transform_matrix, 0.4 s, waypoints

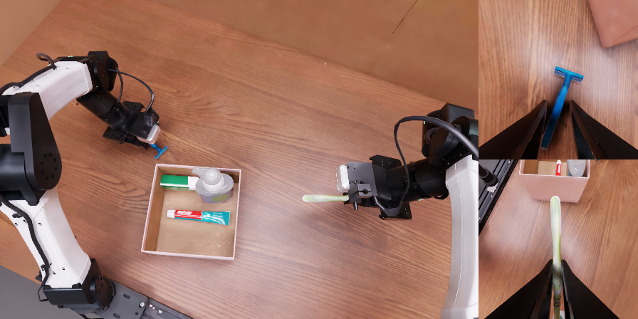R 352 -142 178, -20 45 -87, 91 41 0, 12. L 351 336 16, -1 -43 -90, -100 -1 1, 33. Camera 152 -3 760, 31 13 -94, 39 -92 0
right matrix: -0.357 0.913 -0.198 0.352 0.794 0.409 0.450 -0.142 0.492 0.004 -0.871 0.178; gripper: 0.012
left matrix: 0.016 -1.000 -0.007 0.351 -0.904 -0.012 -0.428 0.336 0.427 0.013 -0.904 0.016; gripper: 0.033

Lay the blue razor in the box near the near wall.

right matrix: -0.358 0.913 -0.196 0.352 0.794 0.409 0.450 -0.142 0.491 0.005 -0.871 0.178; gripper: 0.000
left matrix: 0.016 -1.000 -0.006 0.351 -0.904 -0.012 -0.427 0.336 0.427 0.012 -0.904 0.016; gripper: 0.024
